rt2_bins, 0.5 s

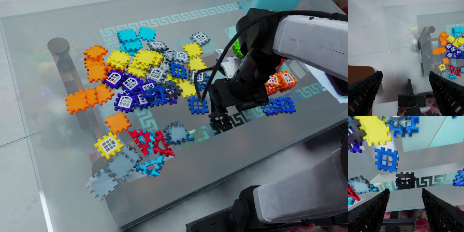R 244 -305 54, 0 1 -100, -6 -100 -1, 67. L 274 272 318, 49 1 -87, -1 -100 -2, 94. Camera 44 -6 543, 39 -30 -87, -34 -93 16

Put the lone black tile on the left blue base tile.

0 126 128 113 128 127 124 73 128 128 128 128 128 128 0
